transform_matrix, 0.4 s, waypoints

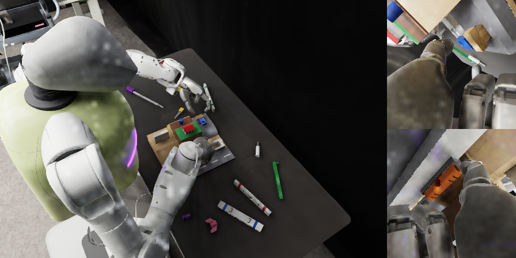R 388 -64 52, 3 35 -93, -100 6 -1, 74, tips -51 -50 204, -48 -136 202, -20 -74 103, 1 -77 96, 20 -84 87. L 499 91 83, -20 -73 -66, 98 -17 -12, 45, tips -49 66 202, -47 121 202, -20 74 102, 0 76 96, 18 82 86. Camera 68 -598 1023, 30 52 -80, 86 -50 0
right matrix: -0.048 -0.998 0.030 0.388 -0.934 0.056 0.353 -0.064 -0.355 -0.011 -0.935 0.052; gripper: 0.074; thumb: -0.051 -0.050 0.204; index: -0.048 -0.136 0.202; middle: -0.020 -0.074 0.103; ring: 0.001 -0.077 0.096; little: 0.020 -0.084 0.087
left matrix: 0.025 0.979 -0.203 0.499 0.667 -0.167 -0.726 0.091 -0.744 -0.117 -0.657 0.083; gripper: 0.045; thumb: -0.049 0.066 0.202; index: -0.047 0.121 0.202; middle: -0.020 0.074 0.102; ring: 0.000 0.076 0.096; little: 0.018 0.082 0.086

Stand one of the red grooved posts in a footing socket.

right matrix: -0.049 -0.998 0.032 0.388 -0.934 0.057 0.352 -0.067 -0.353 -0.013 -0.935 0.081; gripper: 0.078; index: -0.048 -0.135 0.202
left matrix: 0.025 0.979 -0.202 0.499 0.667 -0.167 -0.726 0.091 -0.745 -0.117 -0.657 0.083; gripper: 0.048; index: -0.046 0.120 0.202
